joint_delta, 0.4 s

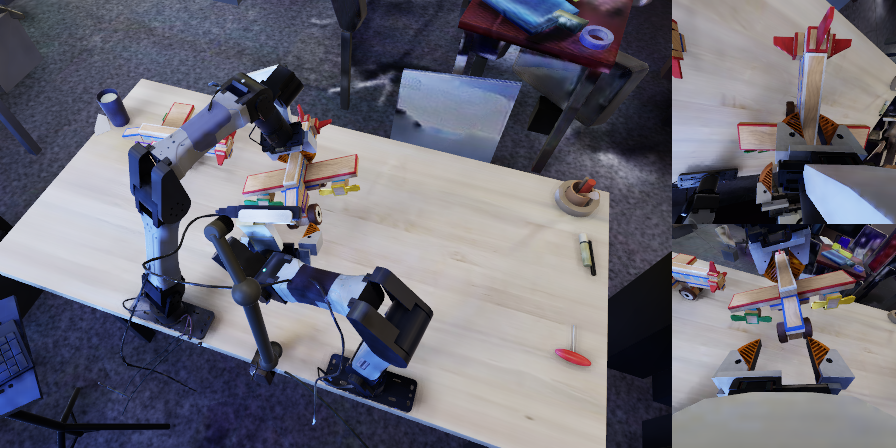R joints 78 80 50 -25 59 40, 222 24 166, 90 10 -43, 20 -96 18, 95. L joints -21 110 114 -74 8 -42, 399 62 207, 26 -25 -93, 28 -91 32, 31. Camera -246 -248 1037, 51 17 -85, 32 -95 0

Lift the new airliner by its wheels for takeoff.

R505512496517505490501 L483496491484425550469
